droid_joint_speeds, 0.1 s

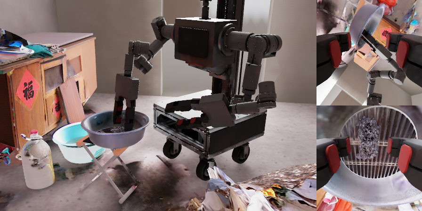R joints 155 -108 34 61 38 -106 61, 566 -133 376, 16 0 -99, 2 100 1, 106. L joints -91 -94 51 -122 -78 112 -57, 469 208 517, 41 -87 -29, 53 -3 85, 106. Torso joints 144. Base. Camera 1347 1252 1071, -56 -75 -34, -80 60 0

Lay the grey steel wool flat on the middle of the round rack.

[-0.06, 0.01, -0.04, -0.04, -0.04, 0.09, -0.02, 0.00, 0.00, 0.00, 0.00, 0.00, 0.00, 0.00, 0.00, 0.00, 0.000, 0.000, 0.000, 0.00]
